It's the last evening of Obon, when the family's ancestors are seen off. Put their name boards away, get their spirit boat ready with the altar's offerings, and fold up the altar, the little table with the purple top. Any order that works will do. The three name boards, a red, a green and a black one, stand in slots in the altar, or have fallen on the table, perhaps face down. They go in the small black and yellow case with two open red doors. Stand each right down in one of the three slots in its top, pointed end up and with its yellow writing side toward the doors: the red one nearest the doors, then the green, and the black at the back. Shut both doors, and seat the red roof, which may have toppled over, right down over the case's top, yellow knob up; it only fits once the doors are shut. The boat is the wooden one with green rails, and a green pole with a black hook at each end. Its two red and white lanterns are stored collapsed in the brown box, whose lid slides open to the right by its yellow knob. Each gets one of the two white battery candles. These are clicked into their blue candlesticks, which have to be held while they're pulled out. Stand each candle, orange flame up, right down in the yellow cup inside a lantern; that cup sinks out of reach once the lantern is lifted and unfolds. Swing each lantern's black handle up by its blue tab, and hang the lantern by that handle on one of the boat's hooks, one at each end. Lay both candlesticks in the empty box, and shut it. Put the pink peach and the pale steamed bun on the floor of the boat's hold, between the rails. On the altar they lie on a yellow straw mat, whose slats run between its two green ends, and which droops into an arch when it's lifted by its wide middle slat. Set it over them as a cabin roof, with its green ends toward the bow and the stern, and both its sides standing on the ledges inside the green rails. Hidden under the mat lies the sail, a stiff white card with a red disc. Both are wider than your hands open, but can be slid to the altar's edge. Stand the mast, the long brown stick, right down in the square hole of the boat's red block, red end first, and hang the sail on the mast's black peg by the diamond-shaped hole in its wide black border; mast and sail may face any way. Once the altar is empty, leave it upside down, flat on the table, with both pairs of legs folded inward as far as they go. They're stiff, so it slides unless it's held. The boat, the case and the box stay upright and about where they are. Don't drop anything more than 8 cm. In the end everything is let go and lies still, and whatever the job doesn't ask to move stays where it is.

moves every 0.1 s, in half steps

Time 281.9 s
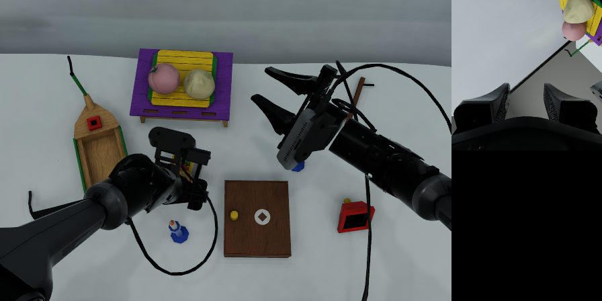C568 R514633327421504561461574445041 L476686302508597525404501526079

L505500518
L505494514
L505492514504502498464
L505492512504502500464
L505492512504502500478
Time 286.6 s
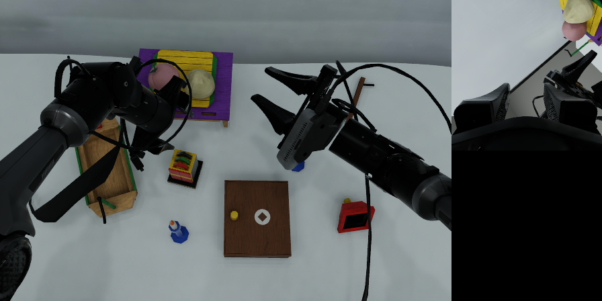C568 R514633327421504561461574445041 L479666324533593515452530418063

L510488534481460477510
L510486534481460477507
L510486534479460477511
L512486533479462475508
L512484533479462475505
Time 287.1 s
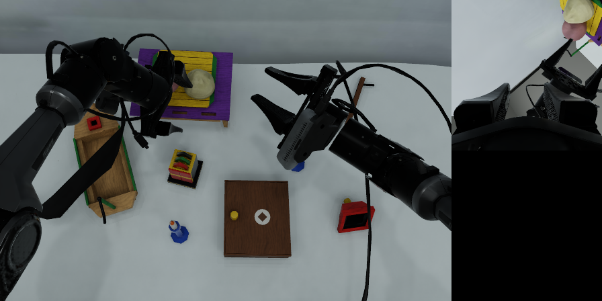C568 R514633327421504561461574445041 L480663334542589517483527405078

L510484534481462475500
L510484534481462475500
L510484534479462475500
L508488534479462475500
L508490534479464475500
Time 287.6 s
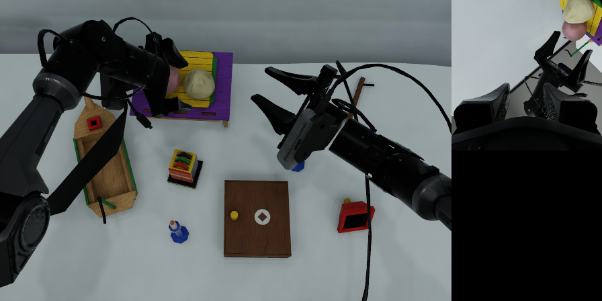C568 R514633327421504561461574445041 L482661342550584521511518402079

L504500534479464475500
L504504530479466477500
L503506518483476483500
L508510508488486491500
L512510503492494494500
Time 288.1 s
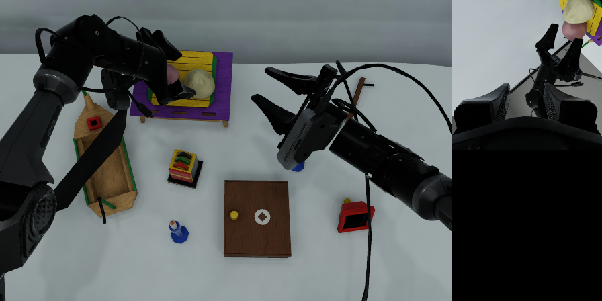C568 R514633327421504561461574445041 L481663350554580525535505406079

L518512499494498494500
L520512497494500496500
L522512495496500496500
L522510495
L522510495496500496500
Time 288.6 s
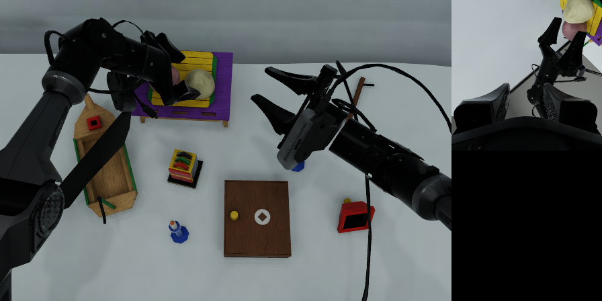C568 R514633327421504561461574445041 L483666350555580524537502407079

L518506497
L514500497
L512496495
L512494495
L512494495
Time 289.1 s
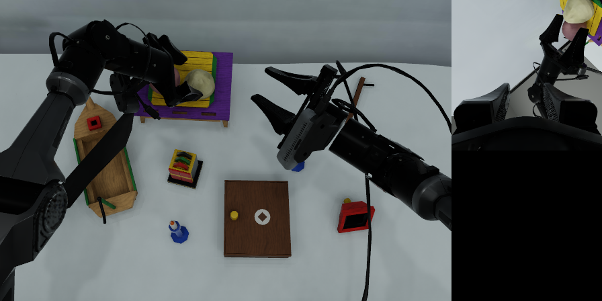C568 R514633327421504561461574445041 L484667350555580523537501407079

L510494496
L506496498
L502496498
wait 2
L504508502
L508518506500500502500
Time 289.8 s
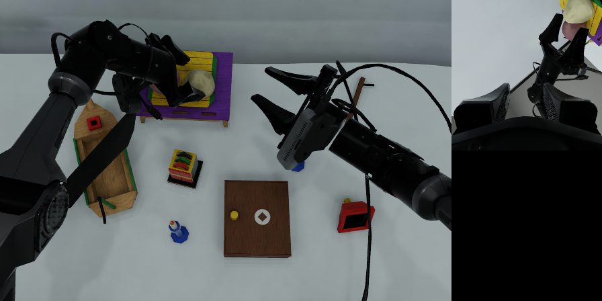C568 R514633327421504561461574445041 L485667350556580523537501407079

L510522505
L512526505
L508526506
L508524508
L506522508
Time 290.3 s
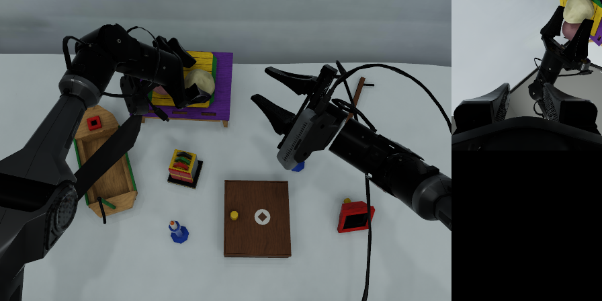C568 R514633327421504561461574445041 L488670351556580522537500407079

L506520508
L502516506
L500512504
L498508502500500502495
L498506502500500502495
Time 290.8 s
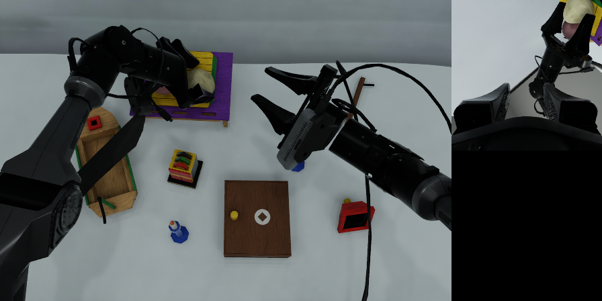C568 R514633327421504561461574445041 L489671351557579523537500407076

L498508502500500502492
L498508500500500502492
L498510500500500502492
L498510500500500502492
L498510500500500502492
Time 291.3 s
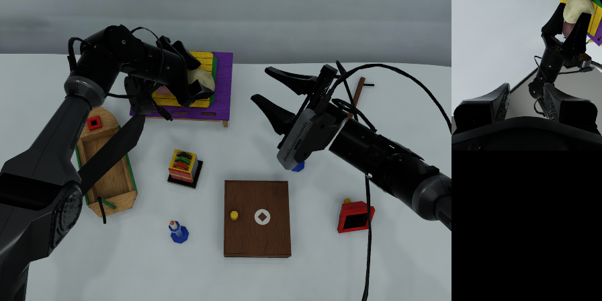C568 R514633327421504561461574445041 L489671352557579523537501407062

L498510500500500502492
L498508498500500502492
L498506498498500502492
L498506498498500502492
L498504498498502502492
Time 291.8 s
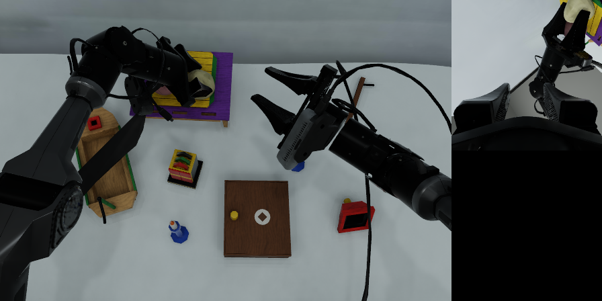C568 R514633327421504561461574445041 L489672352556579524537501407051

L498502498500502500492
L498502498500500500495
L498502500500500500495
L498500498498500500506
hold
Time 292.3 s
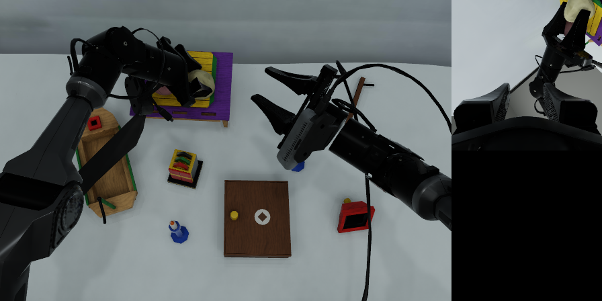C568 R514633327421504561461574445041 L489672352556579524537502407051

L496468496500502502500
L494434494
L488406501504500498500
L481384513512496493500
L459388512511492489500
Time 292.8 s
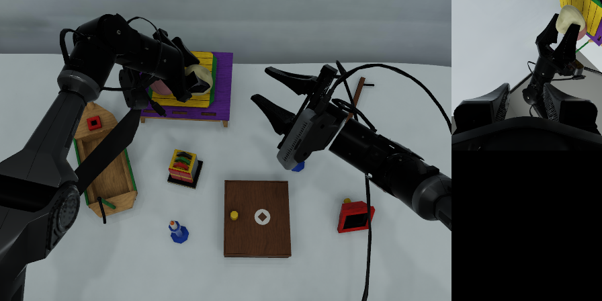C568 R514633327421504561461574445041 L488665350556580521536500407051

L436406503509488490500
L432430495505488490500
L427456488504486492500
L427470484504484492500
L437476483506486492500
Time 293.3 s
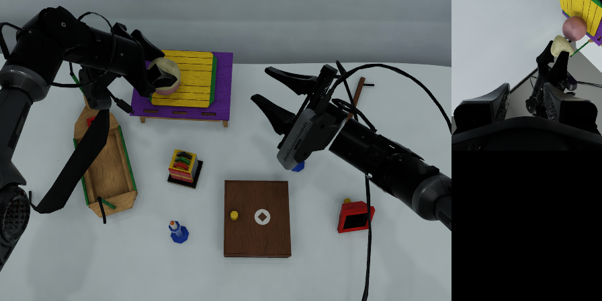C568 R514633327421504561461574445041 L474655348556578526543498410051

L439486481506484492500
L437496479508482494500
L437502477508482496500
L437510475508482496500
L439516473508480498500
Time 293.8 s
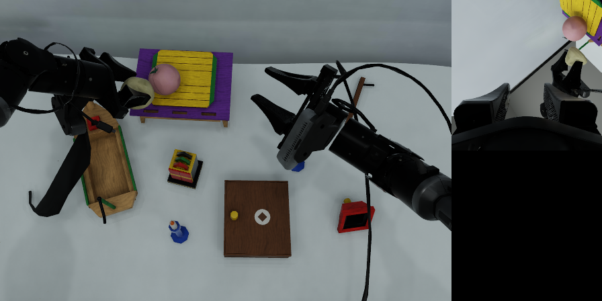C568 R514633327421504561461574445041 L460660340555577531553496415051

L436520471506478498500
L455508484508484500500
L455510484508482502500
L453514480508480502500
L444524471506478502500
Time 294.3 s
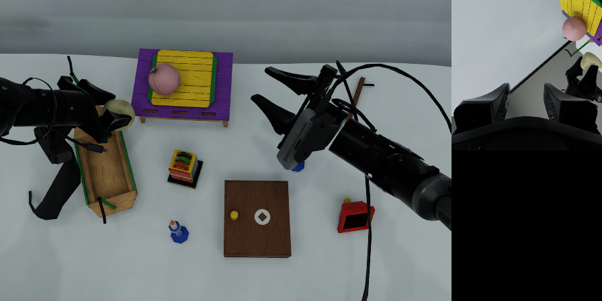C568 R514633327421504561461574445041 L450667332551578537562497421051

L455514482506482502500
L453518482506482504500
L455520484504482506500
L457522480504482506500
L461520484504482506500
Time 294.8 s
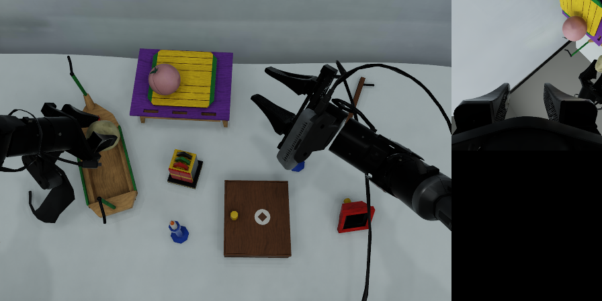C568 R514633327421504561461574445041 L442674326545580541569498428051

L468508494504486504500
L478506501506490502500
L484506507506492502500
L488510507504494502500
L488512505502494502500
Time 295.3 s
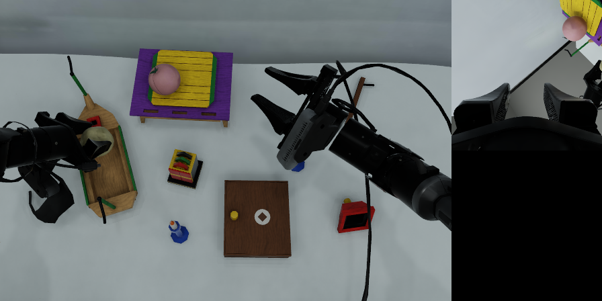C568 R514633327421504561461574445041 L438678325541580544573500431051

L490516503
L490518503
L490516503
L490516503502494500500
L492510502
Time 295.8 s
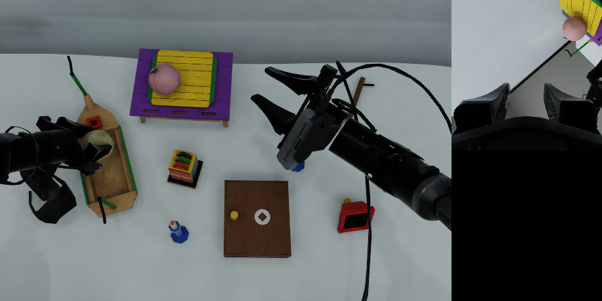C568 R514633327421504561461574445041 L438681324541580544573500432051

L492504504
L494500504
L494500504
L494500504
L494500504
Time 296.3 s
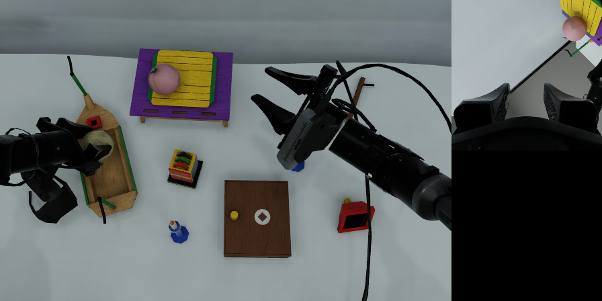C568 R514633327421504561461574445041 L437682324540580545574501433051

L494500502
L496500502
hold
hold
hold
L504504500502502496500
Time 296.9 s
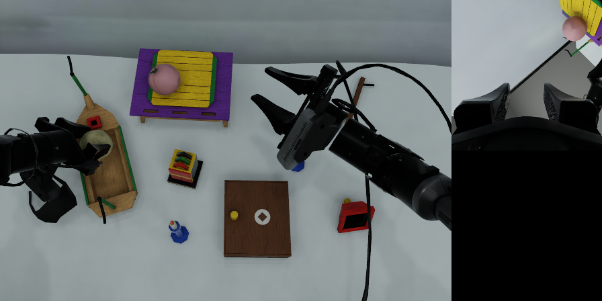C568 R514633327421504561461574445041 L437682325540579546575501434051

L510508499506502492500
L506518500506502494500
L506524500
L504524500502502498500
L504516500
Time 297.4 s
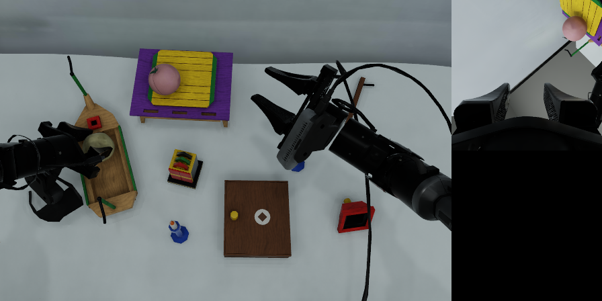C568 R514633327421504561461574445041 L437686325541578548575501434051

L504512500
L504512500
L504514500
L502516500
L504516500
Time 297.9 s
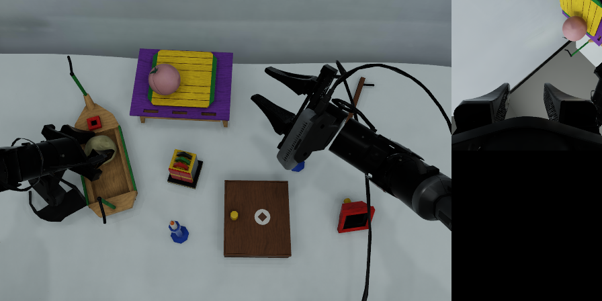C568 R514633327421504561461574445041 L437689325541578548575501434051

L502510500
L502504502
L502498500
L504498500
L504498502
L504496502
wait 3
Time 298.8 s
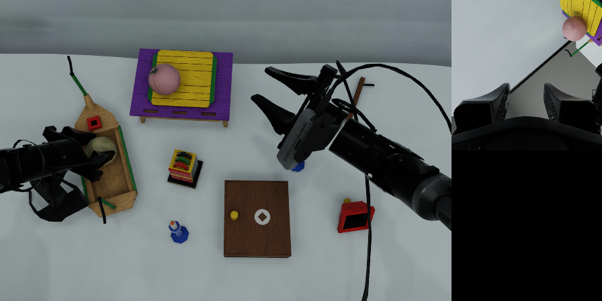C568 R514633327421504561461574445041 L437691325541578548575501434051

L502498500500500500514
L502498500500500500514
L500498500500500500508
hold
hold
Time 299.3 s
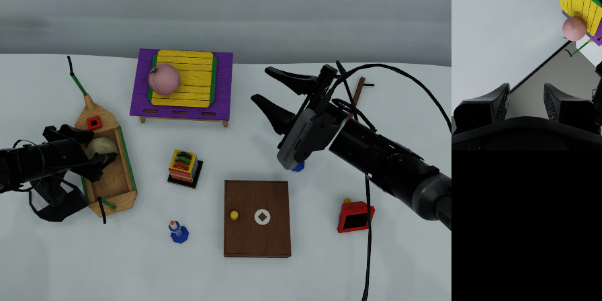C568 R514633327421504561461574445041 L437691325541578548575501434063

hold
L491468488502500498500
L481438477
L499416490506510494500
L523410511506520494500
L546426534504526492506
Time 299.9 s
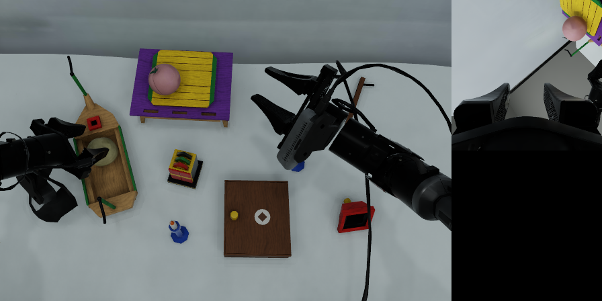C568 R514633327421504561461574445042 L437679324546575547572500430064

L559438549502528492506
L557454549500526494500
L559466549496524496506
L559472549496522498506
L559470551496522500500
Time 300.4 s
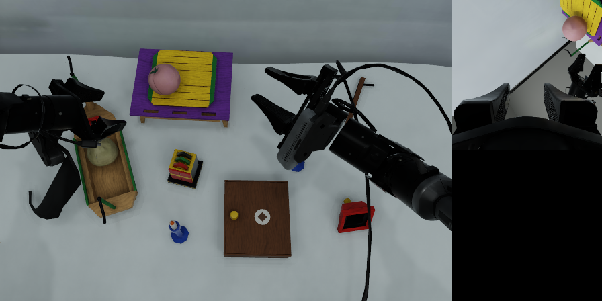C568 R514633327421504561461574445042 L448668336556573539559498419074

L561468549496520500505
L562466547496520502505
L562468545498518502500
L564472543500516502500
L562478537502514502500
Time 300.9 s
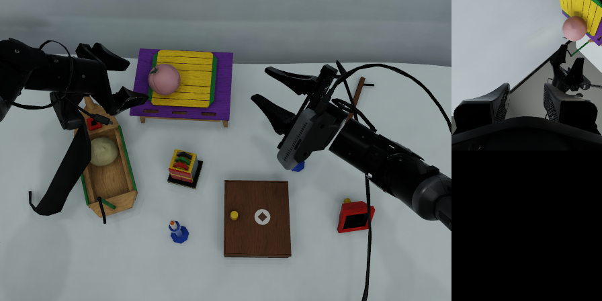C568 R514633327421504561461574445042 L460661346560573532549498413078

L556482531504512502500
L547486526504510502500
L535490520504506502500
L525504515
L521514511502504500500
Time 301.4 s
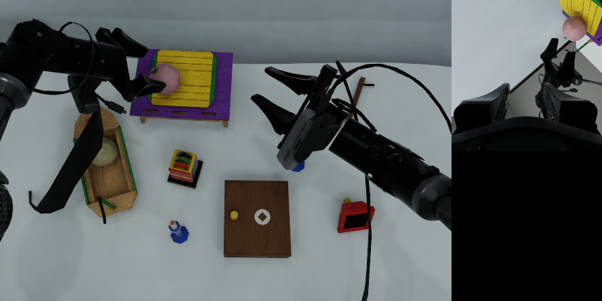C568 R514633327421504561461574445042 L467659350562573530544500410078

L516520509
L516518509
L516514509504502500500
L518512509506502500500
L519510511506502500500
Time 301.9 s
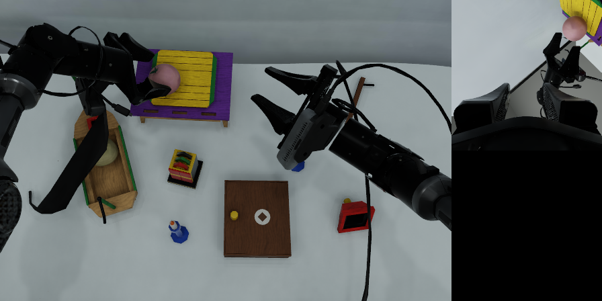C568 R514633327421504561461574445042 L469663350562573528543499410078

L515508511506502498500
L511504511
L509498512506498498500
L507496512506498500500
L507496512506498500500
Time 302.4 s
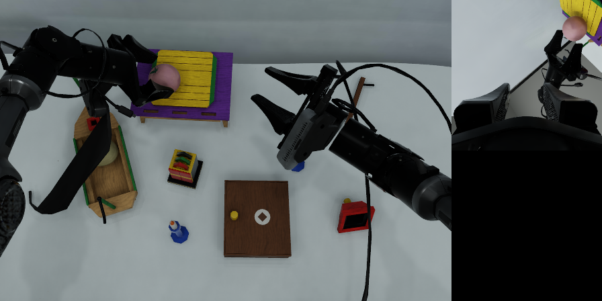C568 R514633327421504561461574445042 L470664350563573528542499409078

L506496510
L506496508
L504498506
L502498504
hold
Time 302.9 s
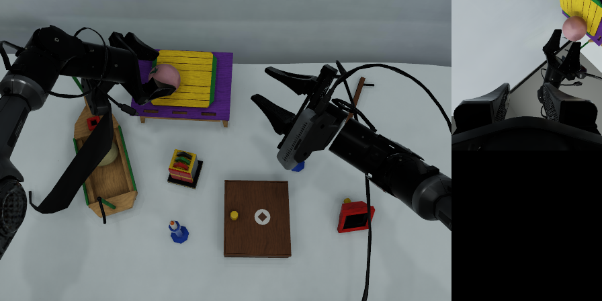C568 R514633327421504561461574445042 L471664352563572530542501409078

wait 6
L500512502
L502522504
L502528506
L502520504
L502514502
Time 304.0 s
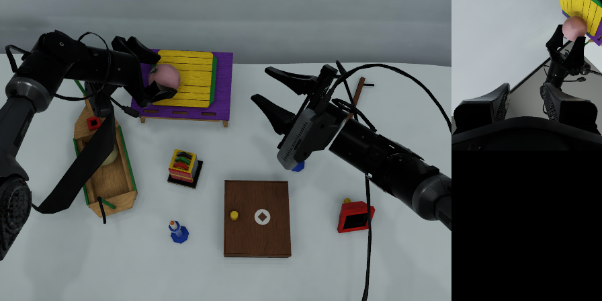C568 R514633327421504561461574445042 L471668352562572530543500410078

L502512502
L504514502
L504518502
L504520502
L502514500
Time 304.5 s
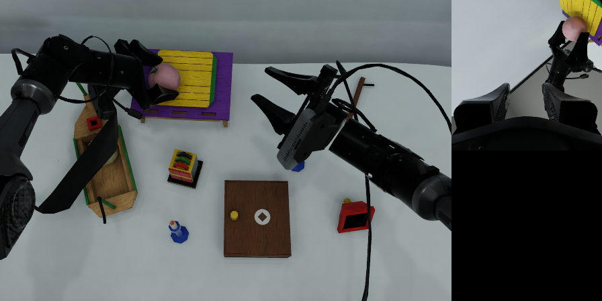C568 R514633327421504561461574445042 L472670353563572530543501410078

L502506500
hold
L500500500500500500495
L500500500500500500495
L500500500500500500492
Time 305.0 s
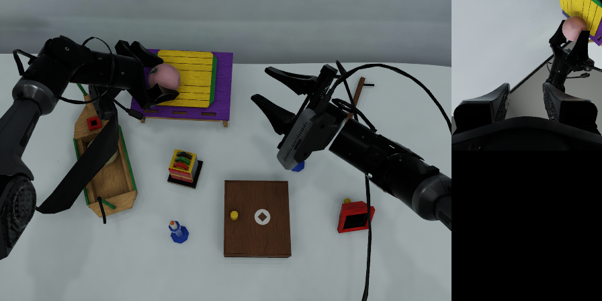C568 R514633327421504561461574445042 L472671353563572530543501409073

L500500500500500500492
L500500500500500500492
L500500500500500500492
L500500500500500500492
L500500500500500500492
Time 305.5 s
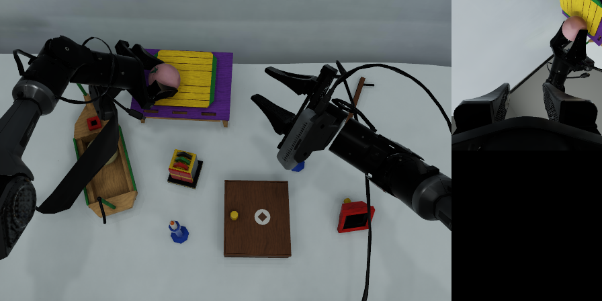C568 R514633327421504561461574445042 L472671353562572530543501410059

L500500500500500500492
L500500498500500500492
L500500498500500500492
L500500498500500500492
L500500498500500500495
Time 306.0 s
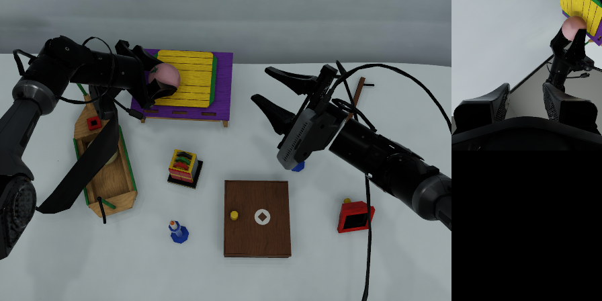C568 R514633327421504561461574445042 L472671353563572530542501409053

L500502498498500500495
L500502498498500500506
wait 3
L500462498500502500500
L498424498
L475422481496504504500
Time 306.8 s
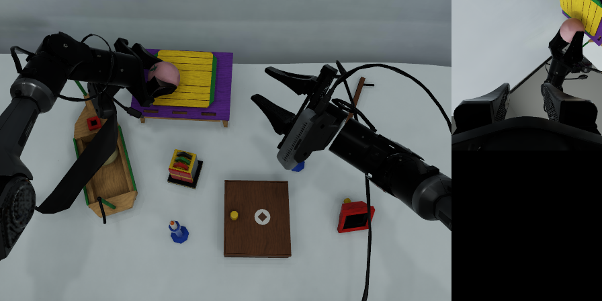C568 R514633327421504561461574445042 L472668352563572529543500409053

L452428464494508508500
L456454470494508508500
L448488457492510506500
L445512445490512506500
L440520431492518506500
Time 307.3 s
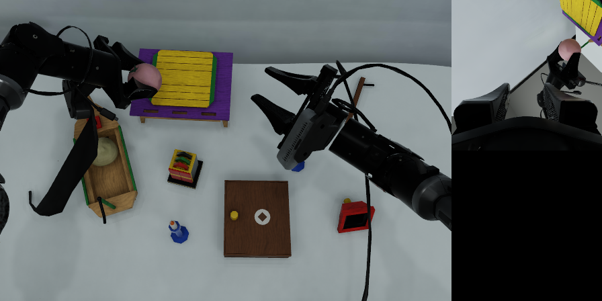C568 R514633327421504561461574445042 L463662345562576522537497407053

L455510448496516504500
L457508448498516502500
L455510442500516500500
L450514428500518500500
L463510444502514498500
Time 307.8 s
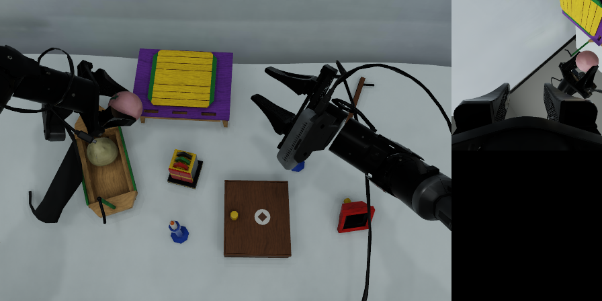C568 R514633327421504561461574445042 L454667333562577514528495404053

L463508442504514496500
L463508436506516496500
L462510426508518496500
L471508443506514496500
L471512443508514494500
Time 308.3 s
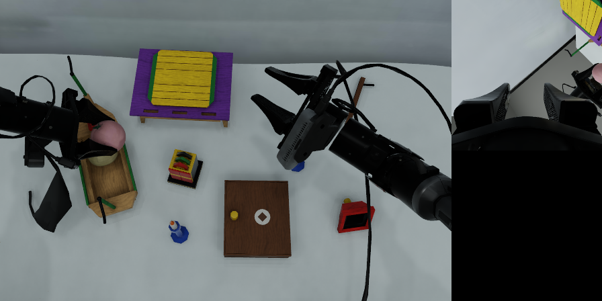C568 R514633327421504561461574445042 L447670320565575509518496402053

L473518443508516494500
L477520441508516494500
L479518449508514496500
L484508465506510496500
L489512481506506498500
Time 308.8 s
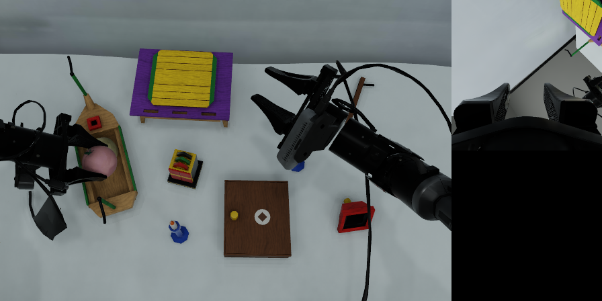C568 R514633327421504561461574445042 L443675310568573505509499400053

L494516490
L496518492502502498500
L496520492
L496522492500502498500
L496522490
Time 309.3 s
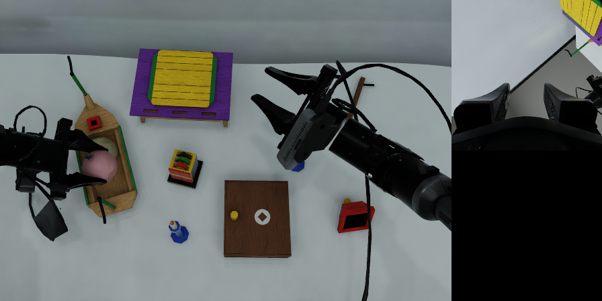C568 R514633327421504561461574445042 L443677309568573505507501400053

L496524490
L498522492
L498518494
L498512494
L498508496
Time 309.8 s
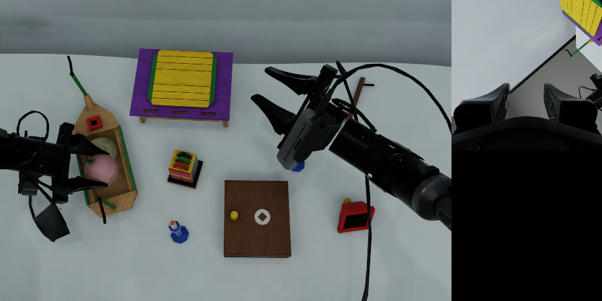C568 R514633327421504561461574445042 L443680308568573505506501400053

L498506496
L498504496
L498504496
L498504496
L498502496
L500502498
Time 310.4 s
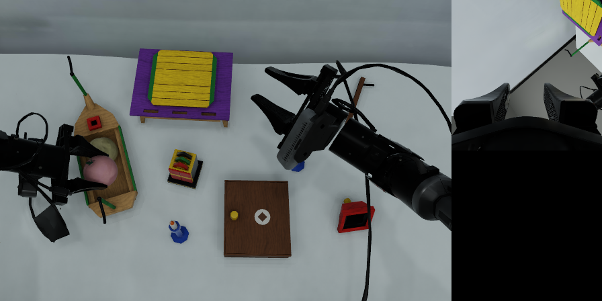C568 R514633327421504561461574445042 L442681307569572505507501400053

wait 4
L506514500500504500500
L512528497
L506536504
L504534510504502502500
L503524510
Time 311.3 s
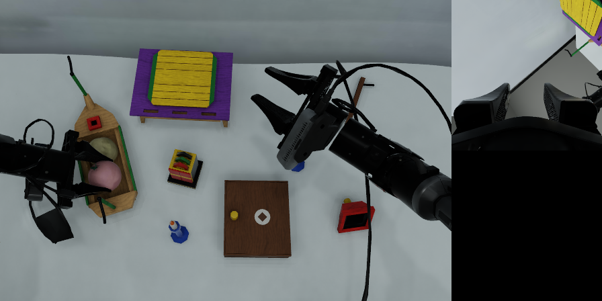C568 R514633327421504561461574445042 L443686307569572504506500400053

L501520512
L501516512
L503516510
L501514512
L501512512
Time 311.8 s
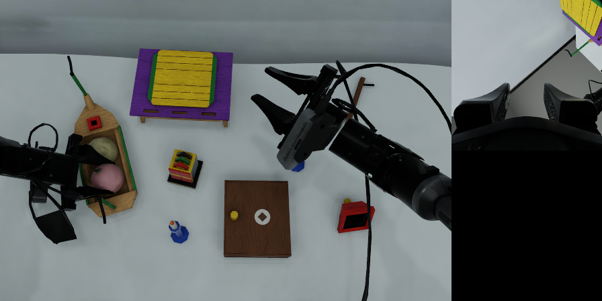C568 R514633327421504561461574445042 L443691307569572504506500400053

L498508508502500502500
L496504504
L496500504
L496500504
L498498504
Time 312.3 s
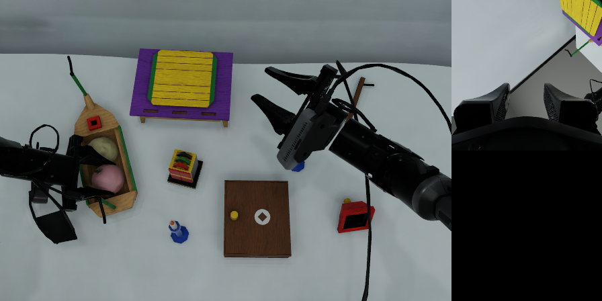C568 R514633327421504561461574445042 L443691307569572504505500400053

L498498504
L498498504
L498498504
L498498504
L498498504
L498498504
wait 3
L500498502500500500514
L500498502500500500511
L500498502500500500506
hold
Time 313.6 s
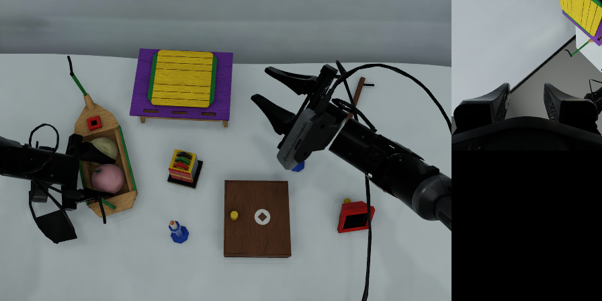C568 R514633327421504561461574445042 L442691307569573504506501400064

hold
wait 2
R506510500490506499500 L484480501
R510520499482512497500 L470460502502502500500
R522534497472520495500 L460448500
R530542494464526494500 L456446496
